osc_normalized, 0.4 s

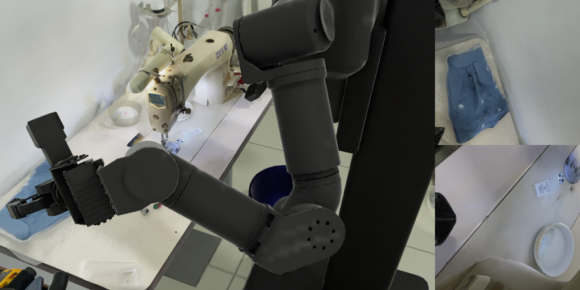R 245 -324 53, 48 42 -77, 69 -73 3, 0. L 382 433 226, 77 -32 -55, -39 -92 -2, 108. Camera -162 866 794, 32 -73 -60, -92 -40 0

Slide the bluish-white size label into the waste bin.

[0.118, 0.341, -0.011, 0.052, -0.046, -0.189, 1.00, 0.000, 0.000, 0.000, 0.000, 0.000, 0.000, -1.00]
